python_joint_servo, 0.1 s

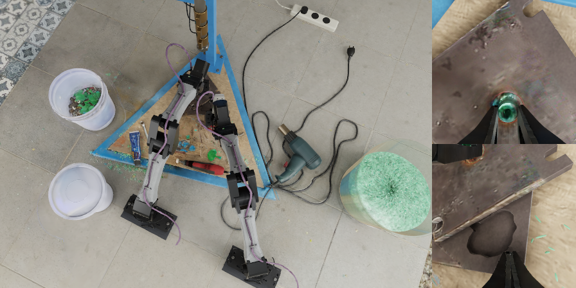R joints 38 155 125 -17 -9 13, 508 203 22, 44 54 -72, 55 -79 -26, 0. L joints 5 149 128 -49 -7 -17, 576 304 33, 34 15 -93, 41 -91 0, 16. Camera 77 -31 1291, 23 11 -97, 44 -90 0
right.servo_j([0.662, 2.701, 2.189, -0.303, -0.155, 0.223])
right.gripper.move(0.000)
left.servo_j([0.091, 2.596, 2.239, -0.856, -0.122, -0.304])
left.gripper.move(0.016)

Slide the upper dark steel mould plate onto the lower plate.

right.servo_j([0.662, 2.713, 2.202, -0.353, -0.156, 0.225])
left.servo_j([0.098, 2.526, 2.131, -0.804, -0.076, -0.183])
left.gripper.move(0.000)
